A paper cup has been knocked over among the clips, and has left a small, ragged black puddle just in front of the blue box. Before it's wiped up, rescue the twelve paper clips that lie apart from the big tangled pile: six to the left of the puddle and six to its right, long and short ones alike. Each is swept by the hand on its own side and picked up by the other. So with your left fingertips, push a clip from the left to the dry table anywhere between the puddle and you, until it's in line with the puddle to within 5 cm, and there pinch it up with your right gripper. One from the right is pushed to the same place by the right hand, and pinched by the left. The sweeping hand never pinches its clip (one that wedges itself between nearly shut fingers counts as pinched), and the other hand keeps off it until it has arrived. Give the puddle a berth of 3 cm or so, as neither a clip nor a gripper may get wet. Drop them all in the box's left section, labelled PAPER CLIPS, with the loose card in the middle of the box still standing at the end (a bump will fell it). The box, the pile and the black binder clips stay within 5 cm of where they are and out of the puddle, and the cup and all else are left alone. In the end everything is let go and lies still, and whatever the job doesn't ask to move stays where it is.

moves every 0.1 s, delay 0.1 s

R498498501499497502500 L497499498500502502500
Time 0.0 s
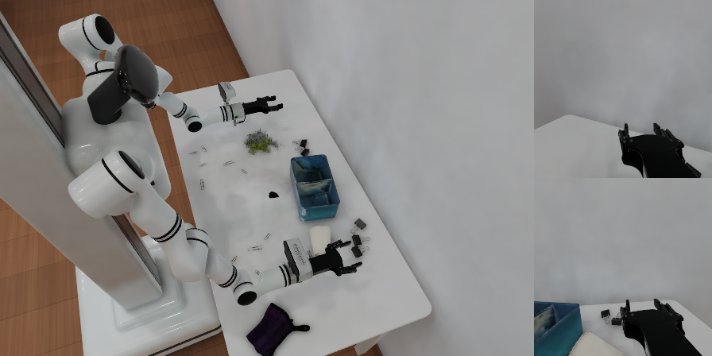C554 R564742359593511535535500406062e457689335 L510740514592508539540476411063e407688474

R497496502499495504500 L493498496499504504500
R492493500497492505500 L483497499498507507500
R490493502497489507500 L477497499498509510500
R490489499496487507500 L473496497499512512500
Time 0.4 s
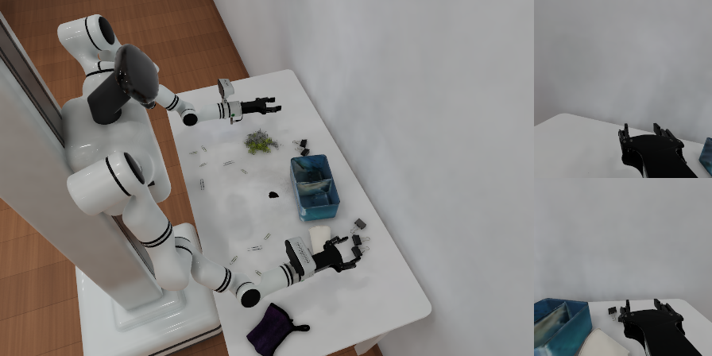C554 R562741362588517545545503411062e450691330 L508739509594515530533476409063e396685482

R489487499496485508500 L472496495499514512500
R488486500495484508500 L471496494499515512500
R487486501495484508500 L472497493500515512500
R485487504496485510500 L472498493501514513500
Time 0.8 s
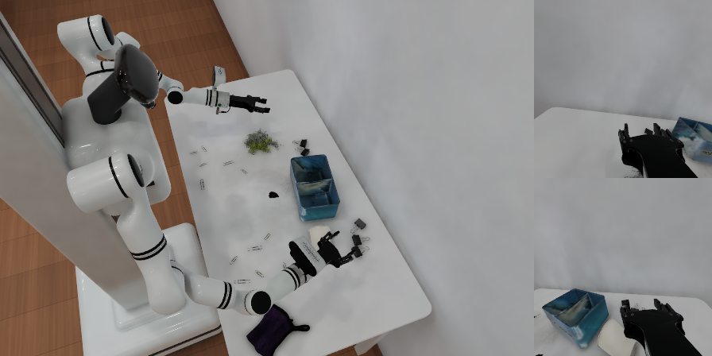C554 R556737365573530562563508422062e449685315 L498737504595530510518476405063e382674497

R483488506496486511500 L473499492501514513500
R481488508494488512500 L473501492502514513500
R480490510493489514500e519462470 L474501492503513514500
R480491510492491514500 L476502492503511515500
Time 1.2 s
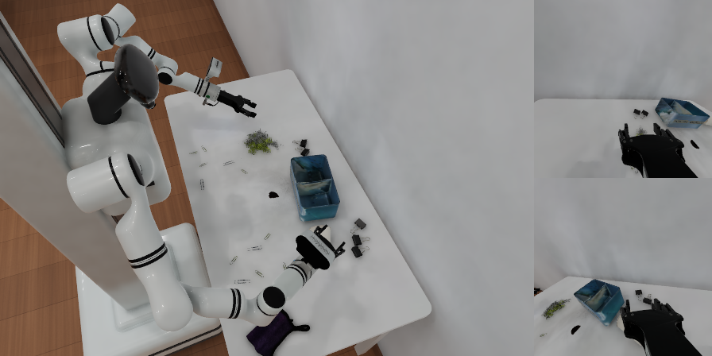C554 R546734370550548572573521435062e456672302 L485739498586550490502477403063e382655509

R481491510491494514500 L476505491503510516500
R480493511490495513500 L477507491503509516500
R480493511489496513500 L478507491503508517500
R481494511488498513500 L479506490504506517500
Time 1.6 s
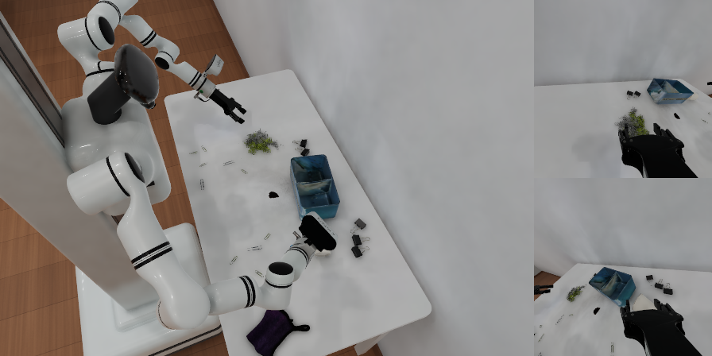C554 R536733374532567567570531436062e466655296 L475743492569570481496477403063e386642514

R482494513487498511500 L481505489504504517500e516477503
R482494514487499510500 L479507487503501518500
R482494515487500510500 L478508486502500519500
R482495516486501508500 L474509485503499519500e519493500
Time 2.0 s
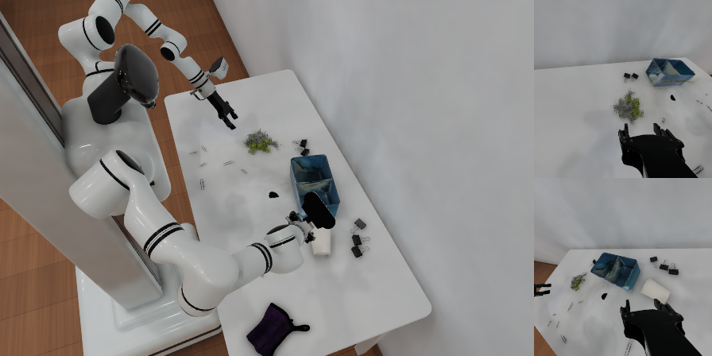C554 R525735378518583553561533428062e479637302 L467745487549585482498481402063e392636515

R481496517486501507500e529462537 L475508483503498520500e525495499
R480496519487499505500 L483501482504499517500
R480498518488500503500 L481501479503495516500
R476502516489499500500 L479500478503495515500
